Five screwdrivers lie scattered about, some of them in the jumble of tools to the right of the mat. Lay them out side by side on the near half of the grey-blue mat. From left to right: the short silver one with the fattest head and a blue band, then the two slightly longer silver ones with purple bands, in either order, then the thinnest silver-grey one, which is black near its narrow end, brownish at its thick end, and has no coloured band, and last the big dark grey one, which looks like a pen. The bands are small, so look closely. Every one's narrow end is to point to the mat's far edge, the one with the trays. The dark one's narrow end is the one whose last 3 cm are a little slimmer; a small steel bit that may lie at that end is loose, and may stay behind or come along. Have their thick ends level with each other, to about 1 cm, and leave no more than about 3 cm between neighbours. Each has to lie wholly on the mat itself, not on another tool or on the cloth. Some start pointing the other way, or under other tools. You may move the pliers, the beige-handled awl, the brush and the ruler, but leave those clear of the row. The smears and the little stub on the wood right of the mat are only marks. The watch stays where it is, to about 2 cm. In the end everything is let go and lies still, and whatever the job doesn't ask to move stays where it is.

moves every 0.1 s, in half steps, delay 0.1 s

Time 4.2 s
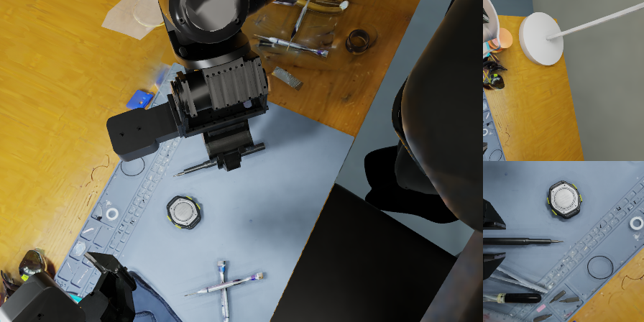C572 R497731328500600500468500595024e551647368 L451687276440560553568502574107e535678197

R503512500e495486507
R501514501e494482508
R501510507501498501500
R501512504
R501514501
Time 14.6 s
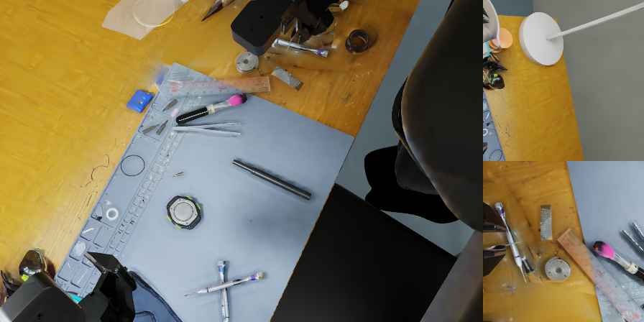C572 R523732374500600499420501560018e579618392 L451687276440560553568502574107e535678197

R504498523500480500500
R503500519500482500500
R505500520501486501500
R502500511500492500500
R504500510500492500500
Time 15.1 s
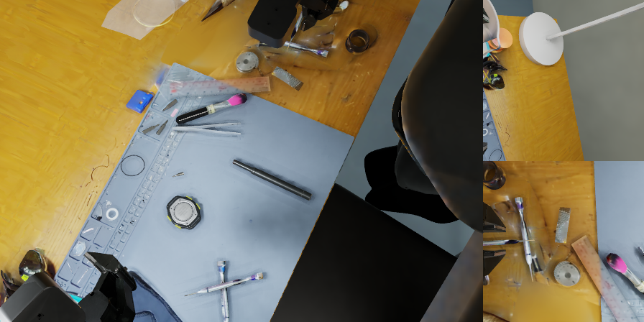C572 R524732378500600499411500546018e581615393 L451687276440560553568502574107e535678197

R502500511500488500500
R504500513500488500500
R501500510
hold
hold
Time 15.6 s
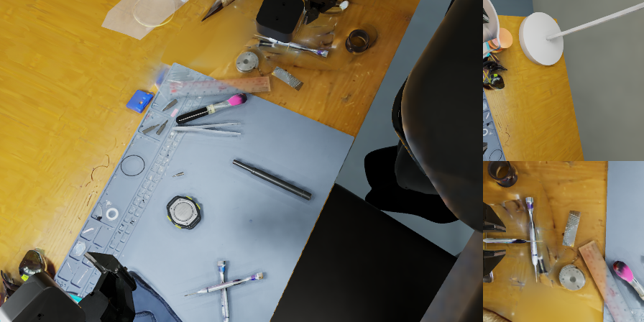C572 R524732380500600499408500539018e581614393 L451687276440560553568502574107e535678197

hold
R501510499504500499500
R503522500506502497500
R504530496507500496500
R503528497507500496500
R500522494
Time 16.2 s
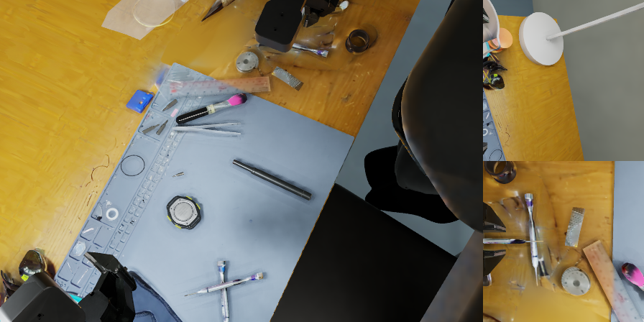C572 R525736381502600504408500540018e578616392 L451687276440560553568502574107e535678197

R500518497
R499514499
R497510497
R497504494500500500481
R499502496500500500481
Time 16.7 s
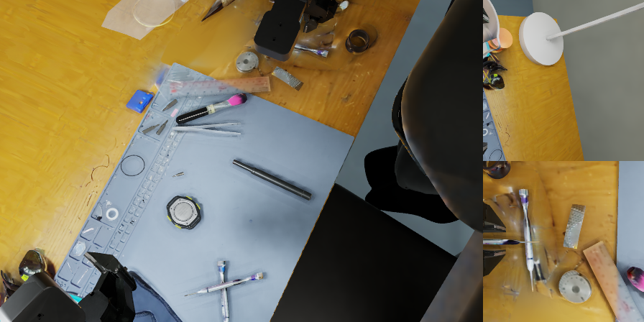C572 R525740381503600506408500540014e576619391 L451687276440560553568502574107e535678197

R499500496499500501490
R499500496499500501495
R497500497500500500495
R497500497500500500495
R500488497496500501495
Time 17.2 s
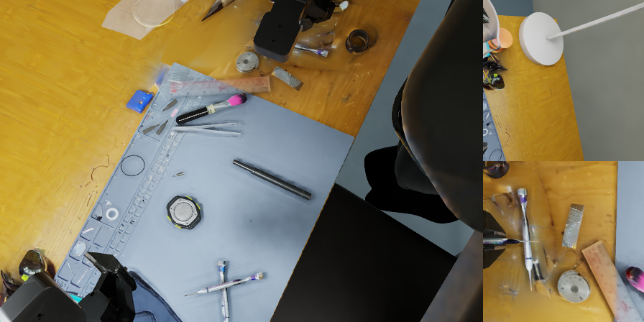C572 R524740381503600506408500540006e576618391 L451687276440560553568502574107e535678197

R501476499493500504495
R498464504493502504495
R498460504493500504495
R497474503
R500490503
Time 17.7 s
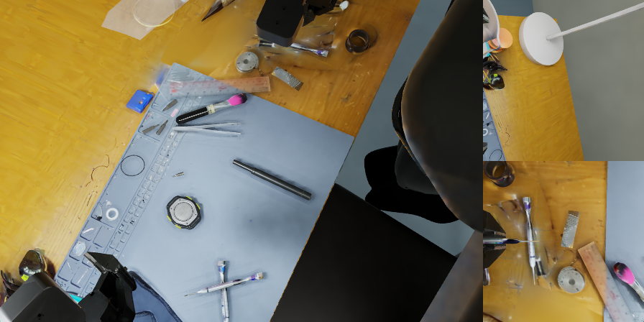C572 R524733380500600499408500540006e581615393 L451687276440560553568502574107e535678197

hold
hold
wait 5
R498500486501508499495
R495500470501516499495
R487500447499524501495
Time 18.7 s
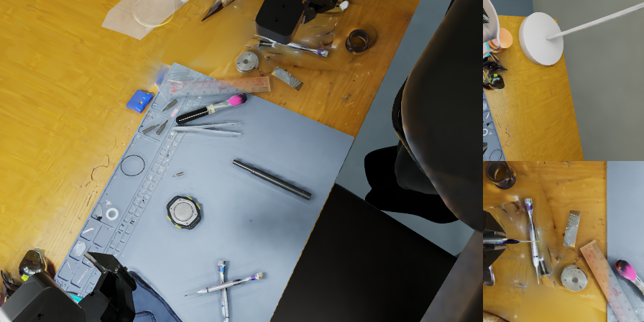C572 R525732379501600501410500544006e581615393 L451687276440560553568502574107e535678197

R488500441499534501495
R488500438499536501495
R485500438499536501495
R488502438497536500495
R486502437497536500495
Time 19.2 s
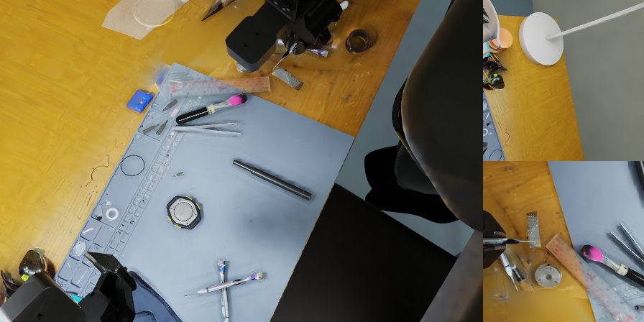C572 R522732366500600501428499569006e576623390 L451687276440560553568502574107e535678197

R486502440497536500495
R486502440497536500495
R488502441497538500495
R488502441497538500495
R490502441497538500495
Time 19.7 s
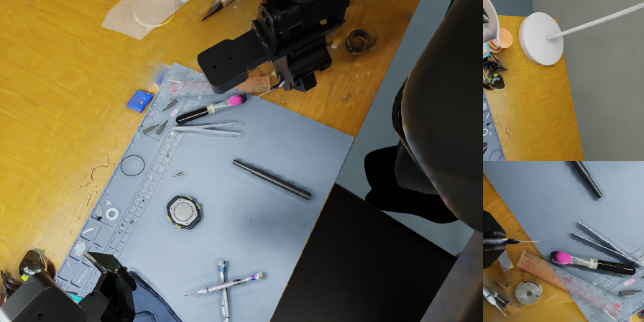C572 R519732353500600501454499589006e573636385 L451687276440560553568502574107e535678197

R492504443497538500495
R492504443497538500495
R492504443499538499495
R492502443499538499495
R495504443497538500495
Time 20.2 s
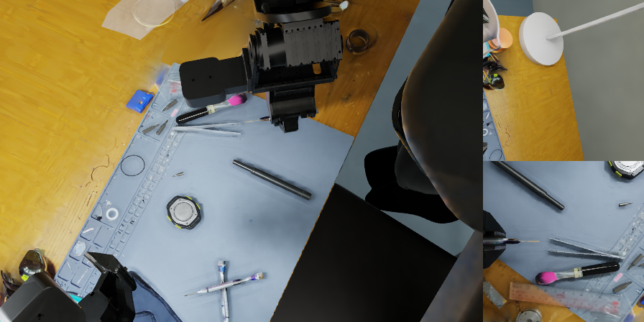C572 R517732339500600501488499599006e573645381 L451687276440560553568502574107e535678197

R496504442497536500495
R496504439499536499495
R493500439499536499495
R495500437497536500495
R493504439497536500495
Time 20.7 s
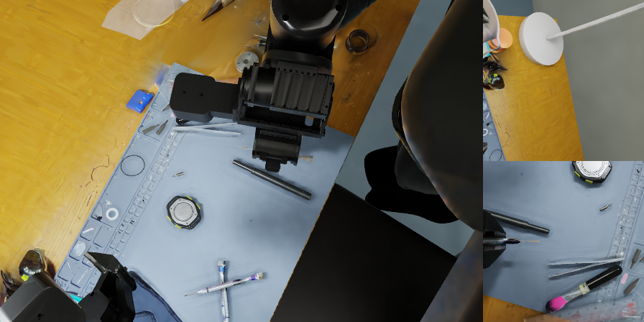C572 R514732326500600501522499598006e574652376 L451687276440560553568502574107e535678197

R495506443497534500495
R498504462497522500495
R499512472497512500495e485500495
R497518479500508500495e479496497
R498518483501506499495
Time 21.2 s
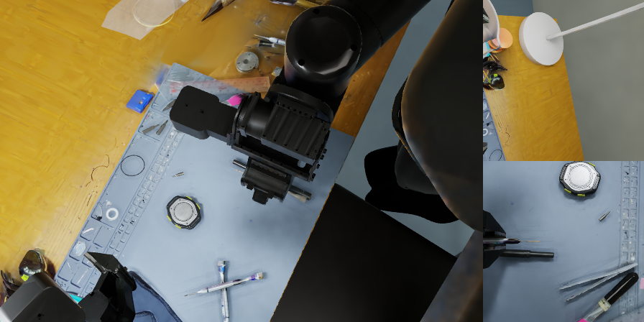C572 R513735316500600500542500591006e574657372 L451687276440560553568502574107e535678197

R499512490
R500512494
R502514496e487492504
R501516499e486488505
R500514503
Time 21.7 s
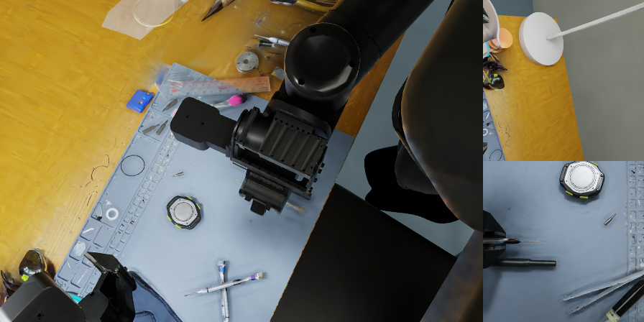C572 R513738314500600500544500590006e571657371 L451687276440560553568502574107e535678197

R499510501
R499510499
R499512499
R501508499e491492502
R503504497e491492505
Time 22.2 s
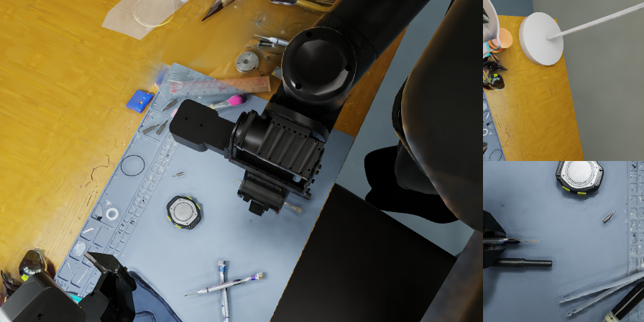C572 R513740314500600500544500590006e570656371 L451687276440560553568502574107e535678197

hold
hold
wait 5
R500500500500500500514
R500500500500500500509
R500500500500500500506
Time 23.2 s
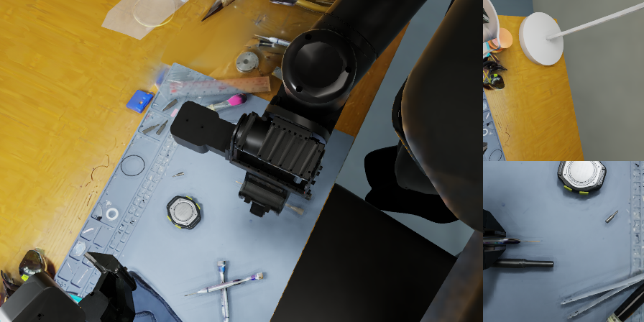C572 R513741314500600500544500590011e569655372 L451687276440560553568502574107e535678197

hold
hold
hold
R500484500
R500466500
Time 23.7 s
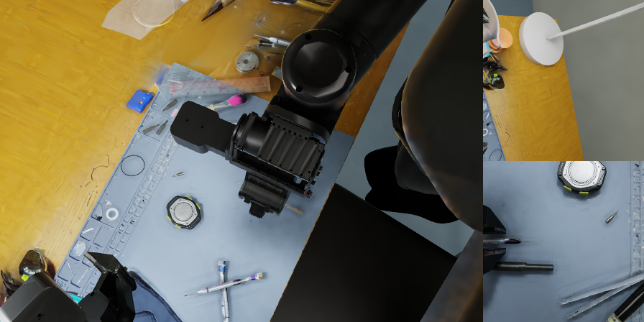C572 R513740314500600500544500590015e569655372 L451687276440560553568502574107e535678197

R502458523
R502456544
R505472565501498501500e518456541
R505488571501496501500e518454538
R510498580503494500506
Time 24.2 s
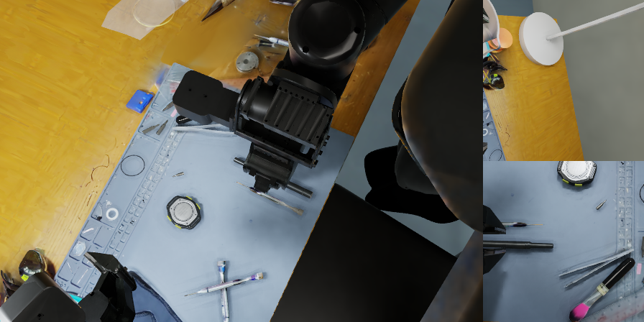C572 R514732322500600499543501590015e572649378 L451687276440560553568502574107e535678197

R510500577501496499506
R511500579501498499507
R510500577501496501500
R511500579
R511500579503498500500
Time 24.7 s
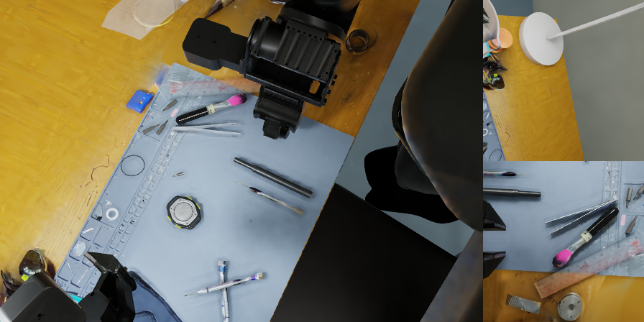C572 R517732340500600499539501592022e578640385 L451687276440560553568502574107e535678197

R511500579501496499500
R508500578
R508500578503498500500
R510500571503496500500e521492505
R507500547e515498502
